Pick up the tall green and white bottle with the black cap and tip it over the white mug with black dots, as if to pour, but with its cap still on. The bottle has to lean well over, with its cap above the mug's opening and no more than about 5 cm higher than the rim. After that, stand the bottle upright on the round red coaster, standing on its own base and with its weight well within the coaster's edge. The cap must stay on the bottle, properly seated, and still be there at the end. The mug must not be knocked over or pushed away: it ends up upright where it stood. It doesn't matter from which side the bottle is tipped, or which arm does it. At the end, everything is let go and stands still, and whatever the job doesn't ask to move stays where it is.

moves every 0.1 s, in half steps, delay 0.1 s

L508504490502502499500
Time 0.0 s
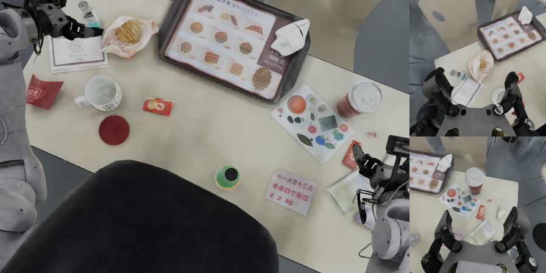C580 R601706283516557580598501480121e568683159 L425701367562557554566498425121e394692260

L515506480501506497500
L532516455503512497500e469498457
L547522435506518493500e463498438
L558536410504524494500
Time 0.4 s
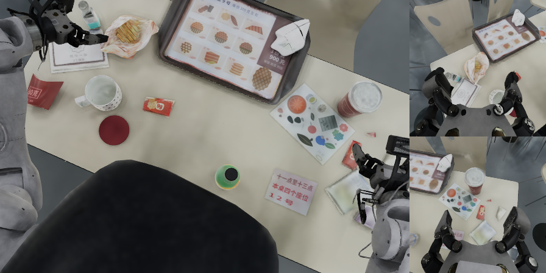C580 R601706283516557580598501480121e568683159 L431702362567553552562499421121e392693254

L565536400505524491500
L565536396505524491500e493500417
L562536395504524489500e460482421
L560542390505526491500
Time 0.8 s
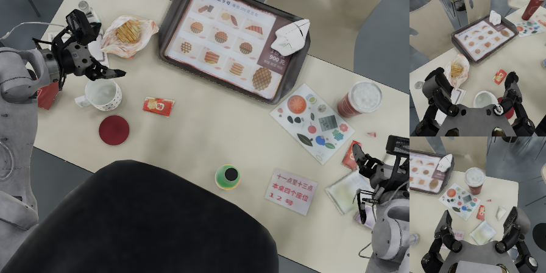C580 R601706283516557580598501480121e568683159 L444708342579545542547499412121e389693239

L559544388503526492500
L559540388500526491500e445460452
L559538388502526490500e450462463
L558540386500526491500
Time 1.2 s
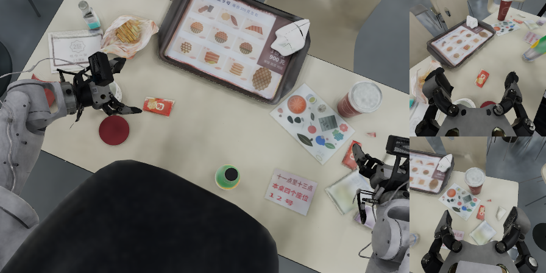C580 R601706283516557580598501480121e568683159 L456715321588537529531500405121e380687227

L561536387500526489500
L563530392501524487500e482482484
L563534392499524487500e471480500
L563536392498526490500
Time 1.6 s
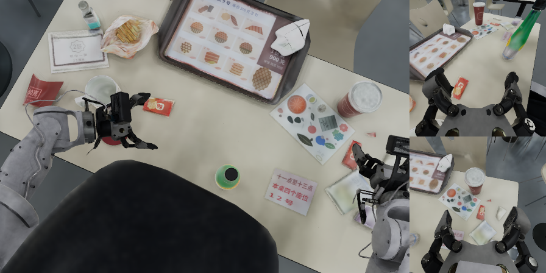C580 R601706283516557580598501480121e568683159 L469721299595529513513501401121e377683222

L567534395498526490500
L567528406500522489500e487498530
L565522416500520489500e487500543
L551522429499520494500
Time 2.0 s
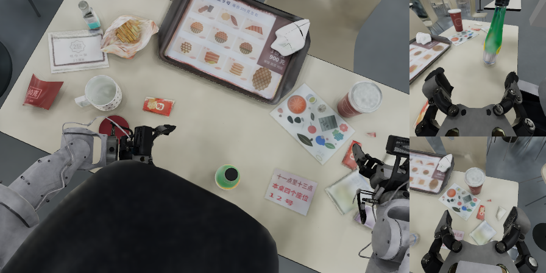C580 R601706283516557580598501480121e568683159 L482727279598521497497500400121e375683225

L543516445498516495500
L530510469498508496500
L522504481501504497500e492500530
L510502493e487496530
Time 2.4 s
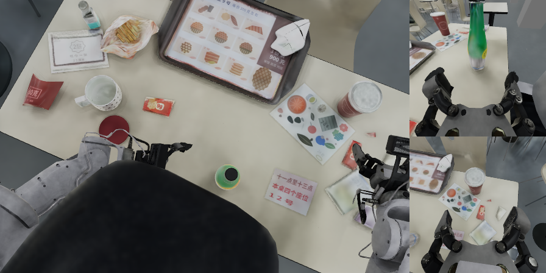C580 R601706283516557580598501480121e568683159 L490730270598518488488500401121e376684229

L499504494
hold
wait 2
L517508499
L534514498
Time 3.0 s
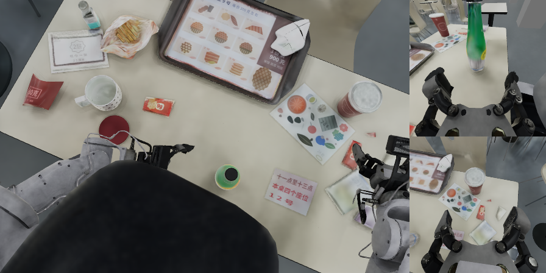C580 R601706283516557580598501480121e568683159 L491731269598518487487500401121e375684233

L556516497
L568520495e543530522
L557514496e535524524
L557512494
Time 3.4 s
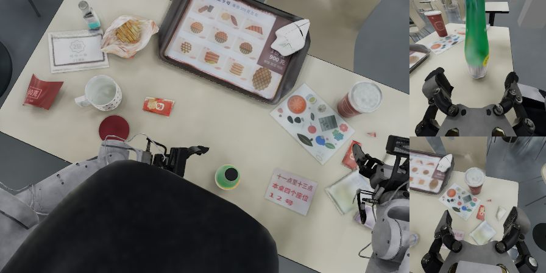C580 R601706283516557580598501480121e568683159 L502734268598518488487500401121e382689235

L567512494
L552506494
L532502499499500498479
L526504499500500500479
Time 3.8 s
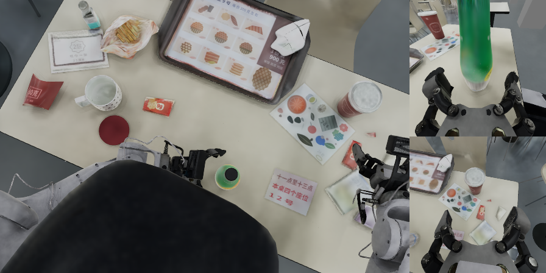C580 R601706283516557580598501480121e568683159 L512736267598517487487500401117e389693236

L519500498500500500460
L508498499500500500460
L503500501500500500460e497500508
L503500501500500500460e497500508
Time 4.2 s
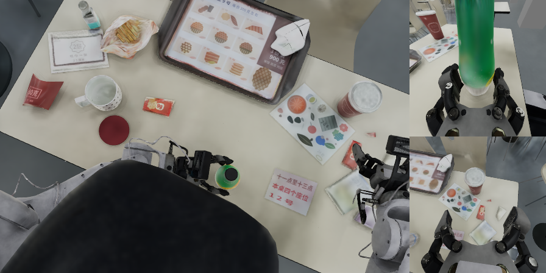C580 R601706283516557580598501480121e568683159 L515736267598517487487500401070e392694237

L500502500500500500460
L500500500500500500460
L500500500500500500460
L498482501
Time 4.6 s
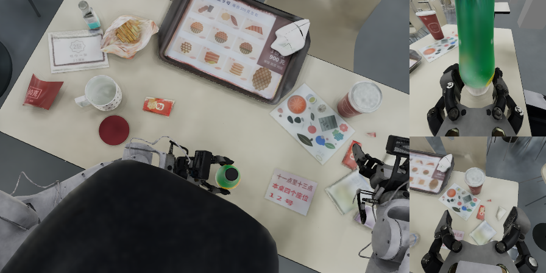C580 R601706283516557580598501480121e568683159 L515737267598517487487500401067e391694237

L496466500
L492444501
L489434500
L494456501
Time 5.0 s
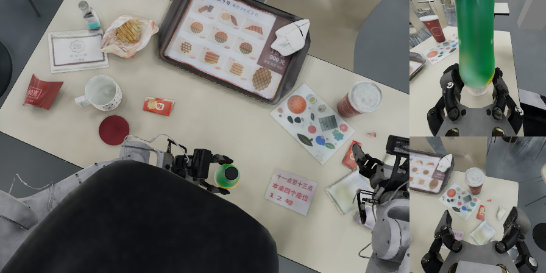C580 R601706283516557580598501480121e568683159 L514729267598518487487500401067e389693236

L497484499e490496507
Le493498510
hold
hold
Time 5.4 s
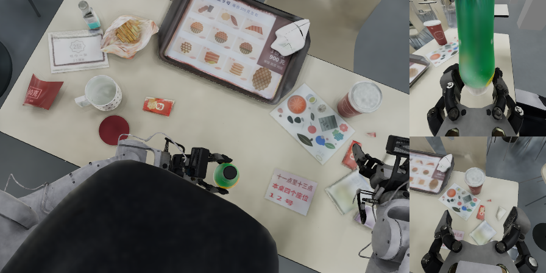C580 R601706283516557580598501480121e568683159 L513726267598518487487500401067e387692236

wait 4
L487498510500496504490
L471494519501490506490
L437492540500480511490
L410492554500474515490
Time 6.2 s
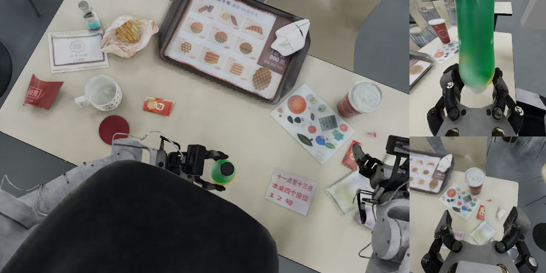C580 R601706283516557580598501480121e568683159 L509724270598521493493500400067e383689234

L393496564495468518490
L387498565487466519490
L393502559473466514490
L402504555462464508490
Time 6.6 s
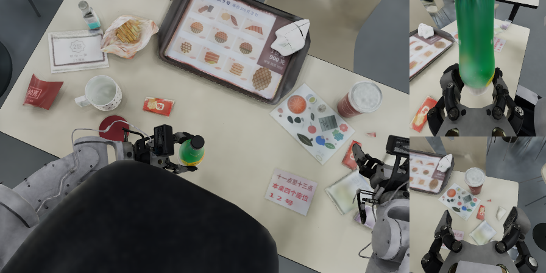C580 R601706283516557580598501480121e568683159 L488723283594533512516492402067e372680226

L418508546458464504490
L430508538457466502490
L441508534455466498490
L446506531456468496490
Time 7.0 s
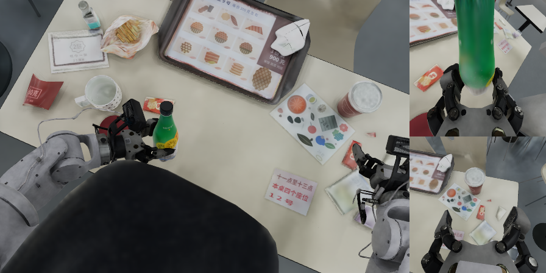C580 R601706283516557580598501480121e568683159 L473724293588540524540462417067e368675220

L449508528457468493490
L451508527457466493490
L454510525455466494490
L456508524456466491490
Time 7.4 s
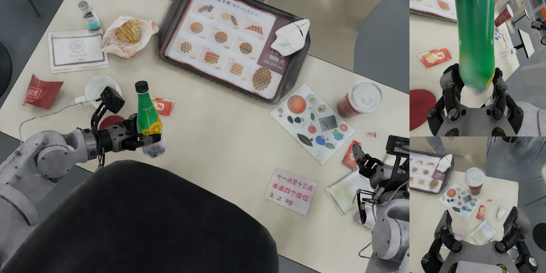C580 R601706283516557580598501480121e568683159 L463725298584545531554436446067e368673216

L460506523458466490490
L461508520457466489490
L466506517458468486490
L466510517458466486490
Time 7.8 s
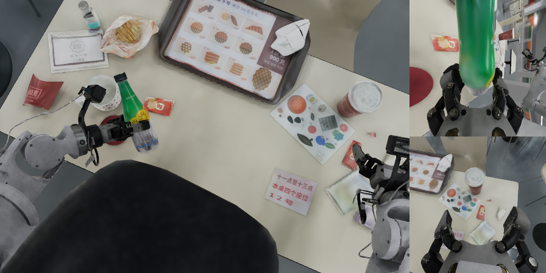C580 R601706283516557580598501480121e568683159 L455726303580548535556419484067e370673213

L470508516458466486490e531514477
L473506514460468485490e534516478
L480502514467472484490
L484504509470476487490
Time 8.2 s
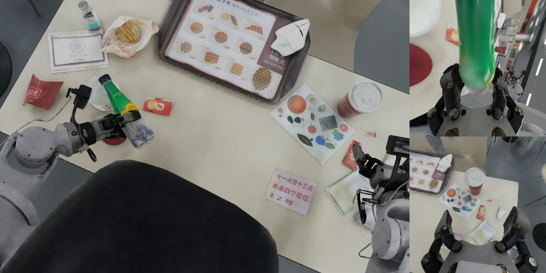C580 R601706283516557580598501480121e568683159 L450727305577551538546414522067e375675209

L490504507475480489490
L494502505481484491490
L495502504487490495490
L497500503494494496490
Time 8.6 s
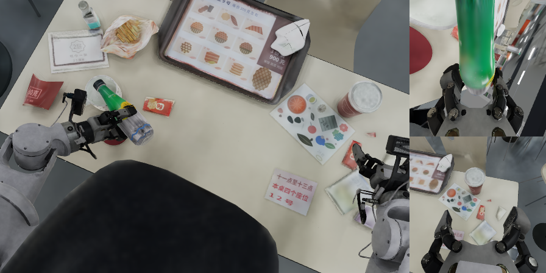C580 R601706283516557580598501480121e568683159 L448728306576552539536417542067e378677207

hold
hold
L497502499
L497504499
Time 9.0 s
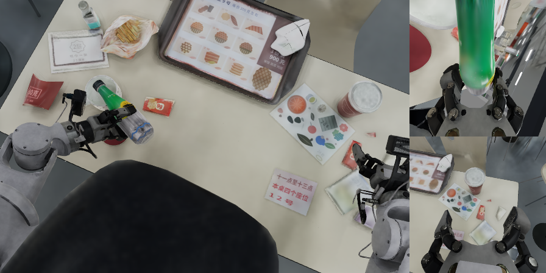C580 R601706283516557580598501480121e568683159 L448728306576552540534417544067e379677207

L498502501
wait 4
L500500500503502501490
L500500500506504504490
L497502499518510510490
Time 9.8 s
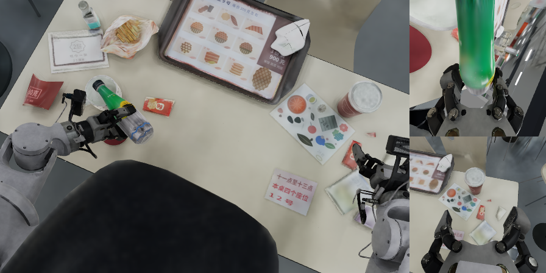C580 R601706283516557580598501480121e568683159 L448728307576552540534416543067e379677207

L497500499525516513490
L497498497533520516490
L496496500542522520490
L494496496543522522490
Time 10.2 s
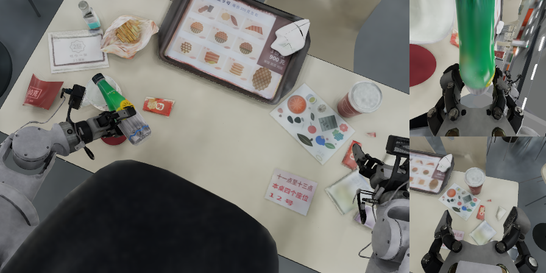C580 R601706283516557580598501480121e568683159 L447727307575550543547414519067e376675208

L494492496545522521490
L490492498547520522490
L488492499547518522490
L488492497547516522490
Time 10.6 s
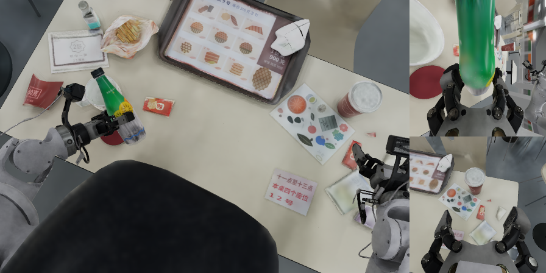C580 R601706283516557580598501480121e568683159 L445726308573547549561423482067e373671206

L487492495546516525490
L484494494546512525490
L483494497546510525490e521492469
L482498495545508526490e528496465
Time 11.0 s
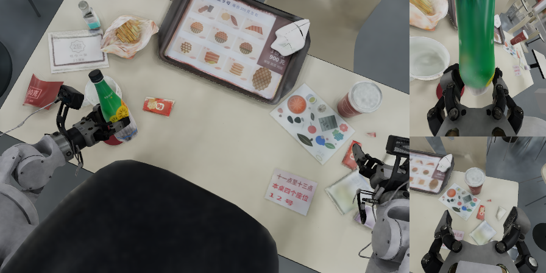C580 R601706283516557580598501480121e568683159 L442724308570542558571449451067e373668202

L477498497545506526490
L472504495545500526490
L469510494545494526490
L470524492536484517490
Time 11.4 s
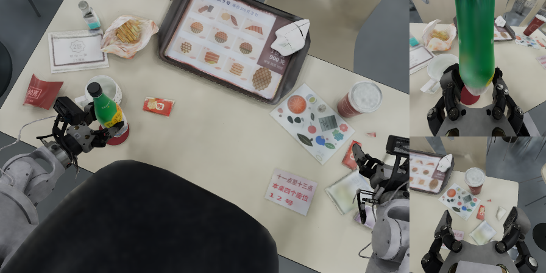C580 R601706283516557580598501480121e568683159 L436724308563532570577485437067e379667196

L472532491527476506490
L481540491517476499490
L489538496511480495490
L497528499506486495490
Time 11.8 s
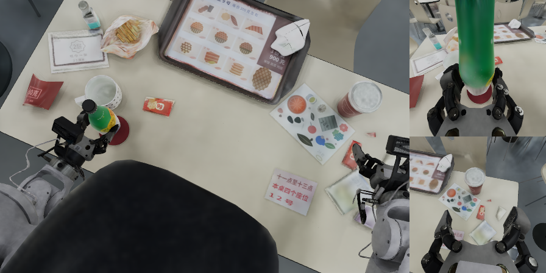C580 R601706283516557580598501480121e568683159 L430730307550521584586500449067e387669191

L502520499505492496490
L504508498
L504504498
hold
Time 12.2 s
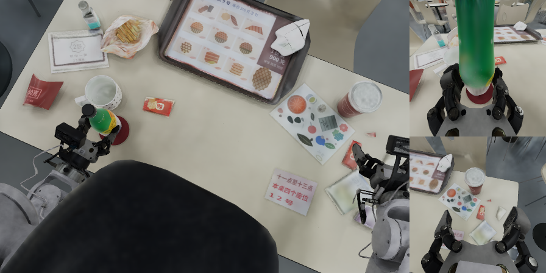C580 R601706283516557580598501480121e568683159 L430733306545517588589499454067e391672191

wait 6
L503504497
L506508495
L506508495
L503508497
